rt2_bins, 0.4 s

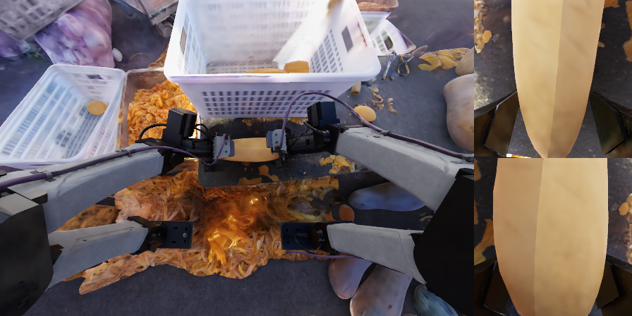R 277 -119 50, 10 78 -62, 97 6 23, 78. L 273 46 48, 18 -78 -59, -97 -5 -24, 87. Camera 74 1 564, 32 0 -95, 1 -100 0

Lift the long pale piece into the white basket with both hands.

0 127 128 128 128 129 129 47 142 129 133 130 110 135 1
